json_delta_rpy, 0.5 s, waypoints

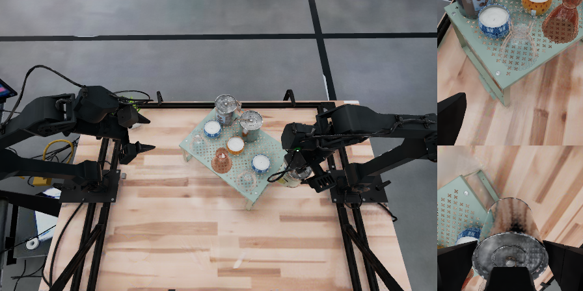R -15 -211 256, -7 17 -98, -92 -38 0, 75. L 68 213 312, 20 -67 -72, -96 -27 -1, 79. Camera -255 10 934, 42 1 -91, 0 -100 0

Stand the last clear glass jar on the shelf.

{"right": {"position": {"x": 63.7, "y": -0.7, "z": 8.5}, "rotation": {"roll": 0.3, "pitch": 0.1, "yaw": -19.9}, "grip": 0.41}, "left": {"rotation": {"roll": 0.0, "pitch": 0.0, "yaw": 0.1}}}
